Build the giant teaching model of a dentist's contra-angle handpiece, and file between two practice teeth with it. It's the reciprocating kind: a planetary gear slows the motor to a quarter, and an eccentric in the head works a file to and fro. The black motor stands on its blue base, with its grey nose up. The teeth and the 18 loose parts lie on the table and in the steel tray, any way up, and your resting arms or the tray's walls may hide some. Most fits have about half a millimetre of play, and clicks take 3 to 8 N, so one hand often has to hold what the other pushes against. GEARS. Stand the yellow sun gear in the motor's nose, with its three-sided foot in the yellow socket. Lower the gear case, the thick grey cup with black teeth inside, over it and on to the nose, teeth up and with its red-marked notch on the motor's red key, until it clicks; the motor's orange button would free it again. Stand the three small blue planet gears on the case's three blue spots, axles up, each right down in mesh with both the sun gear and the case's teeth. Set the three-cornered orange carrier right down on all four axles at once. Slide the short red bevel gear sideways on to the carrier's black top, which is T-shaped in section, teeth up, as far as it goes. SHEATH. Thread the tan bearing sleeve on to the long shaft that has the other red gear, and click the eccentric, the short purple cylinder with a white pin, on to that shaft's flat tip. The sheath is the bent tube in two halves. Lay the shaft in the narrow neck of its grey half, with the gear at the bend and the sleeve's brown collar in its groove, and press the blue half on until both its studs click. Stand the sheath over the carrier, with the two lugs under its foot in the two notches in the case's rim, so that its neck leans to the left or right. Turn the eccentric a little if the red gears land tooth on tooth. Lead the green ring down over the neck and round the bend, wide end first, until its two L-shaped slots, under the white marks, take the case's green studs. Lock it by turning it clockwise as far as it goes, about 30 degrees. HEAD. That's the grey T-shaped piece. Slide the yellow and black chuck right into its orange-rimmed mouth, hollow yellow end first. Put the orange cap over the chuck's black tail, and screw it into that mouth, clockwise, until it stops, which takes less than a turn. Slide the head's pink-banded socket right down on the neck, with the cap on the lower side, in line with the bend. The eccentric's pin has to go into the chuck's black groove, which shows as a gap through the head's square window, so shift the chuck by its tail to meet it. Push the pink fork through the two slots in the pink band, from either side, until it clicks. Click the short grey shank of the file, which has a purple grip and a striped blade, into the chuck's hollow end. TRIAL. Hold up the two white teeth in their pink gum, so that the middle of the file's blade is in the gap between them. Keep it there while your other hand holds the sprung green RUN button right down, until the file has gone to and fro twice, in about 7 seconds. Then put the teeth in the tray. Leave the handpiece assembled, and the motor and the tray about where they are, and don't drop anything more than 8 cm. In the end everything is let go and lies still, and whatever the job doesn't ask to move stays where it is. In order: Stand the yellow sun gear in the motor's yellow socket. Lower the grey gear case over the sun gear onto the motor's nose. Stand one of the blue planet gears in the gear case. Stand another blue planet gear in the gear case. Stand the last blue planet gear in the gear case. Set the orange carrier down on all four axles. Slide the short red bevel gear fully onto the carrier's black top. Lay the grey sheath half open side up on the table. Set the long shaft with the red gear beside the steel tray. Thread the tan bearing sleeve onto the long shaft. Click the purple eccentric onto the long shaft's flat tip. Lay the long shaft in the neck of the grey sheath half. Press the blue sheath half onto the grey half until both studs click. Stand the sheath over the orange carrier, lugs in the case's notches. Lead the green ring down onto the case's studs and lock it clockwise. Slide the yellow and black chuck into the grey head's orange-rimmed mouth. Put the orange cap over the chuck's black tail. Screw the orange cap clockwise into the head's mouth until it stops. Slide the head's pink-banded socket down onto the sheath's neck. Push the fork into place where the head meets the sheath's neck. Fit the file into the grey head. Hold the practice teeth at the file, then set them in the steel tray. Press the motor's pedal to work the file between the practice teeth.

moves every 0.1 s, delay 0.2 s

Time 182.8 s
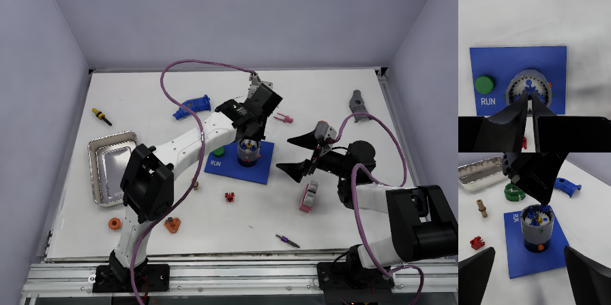C560 R539706368409502541541500591085 L519708386514577563598500478006

L495503504
L495503504
L495502503
L497501502
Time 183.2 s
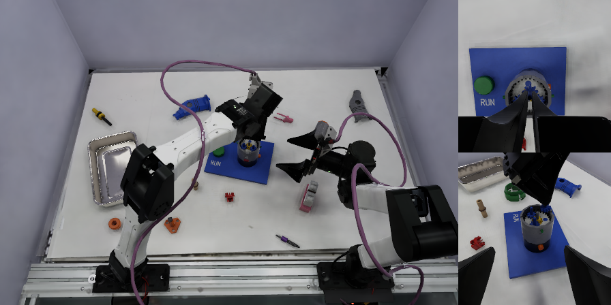C560 R539706368409502541541500591085 L519709387514577563598500478006

L498500502
L499499501
hold
hold
